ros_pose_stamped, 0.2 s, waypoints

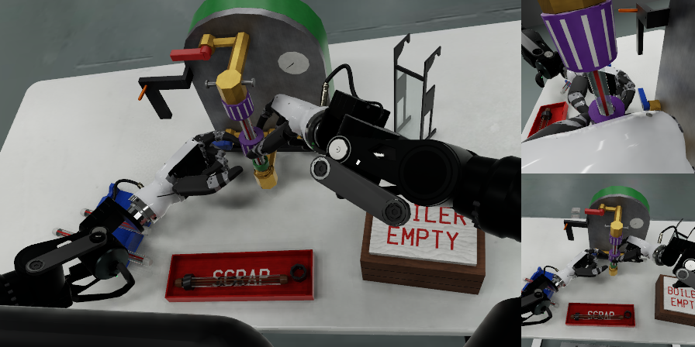R 439 -12 135, -4 92 -40, 99 -3 -16, 36, tips -42 122 189, -44 176 205, -49 122 152, -69 128 142, -89 134 133. L 435 19 110, 14 -95 29, 99 14 -3, 43, tips 37 90 198, 40 167 210, 44 111 154, 66 116 149, 87 119 142. Camera 6 -209 714, 53 25 -81, 13 -97 -22
right_pose: {position: {x: 0.4390, y: -0.0120, z: 0.1349}, orientation: {x: -0.629, y: -0.551, z: -0.345, w: 0.427}}
right_gripper: {position: 0.0357}
right_thumb: {thumb_x: -0.0421, thumb_y: 0.1220, thumb_z: 0.1888}
right_index: {index_x: -0.0442, index_y: 0.1762, index_z: 0.2051}
right_middle: {middle_x: -0.0493, middle_y: 0.1219, middle_z: 0.1515}
right_ring: {ring_x: -0.0689, ring_y: 0.1279, ring_z: 0.1416}
right_little: {little_x: -0.0886, little_y: 0.1344, little_z: 0.1325}
left_pose: {position: {x: 0.4347, y: 0.0188, z: 0.1105}, orientation: {x: 0.384, y: 0.457, z: -0.532, w: 0.600}}
left_gripper: {position: 0.0428}
left_thumb: {thumb_x: 0.0372, thumb_y: 0.0902, thumb_z: 0.1982}
left_index: {index_x: 0.0403, index_y: 0.1666, index_z: 0.2103}
left_middle: {middle_x: 0.0436, middle_y: 0.1112, middle_z: 0.1545}
left_ring: {ring_x: 0.0655, ring_y: 0.1155, ring_z: 0.1485}
left_little: {little_x: 0.0869, little_y: 0.1186, little_z: 0.1421}

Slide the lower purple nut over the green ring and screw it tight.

right_pose: {position: {x: 0.4382, y: -0.0120, z: 0.1330}, orientation: {x: -0.623, y: -0.566, z: -0.351, w: 0.410}}
right_gripper: {position: 0.0209}
right_index: {index_x: -0.0442, index_y: 0.1761, index_z: 0.2051}
right_middle: {middle_x: -0.0492, middle_y: 0.1219, middle_z: 0.1514}
left_pose: {position: {x: 0.4342, y: 0.0217, z: 0.1081}, orientation: {x: 0.398, y: 0.479, z: -0.520, w: 0.584}}
left_gripper: {position: 0.0516}
left_thumb: {thumb_x: 0.0372, thumb_y: 0.0904, thumb_z: 0.1982}
left_index: {index_x: 0.0403, index_y: 0.1664, index_z: 0.2103}
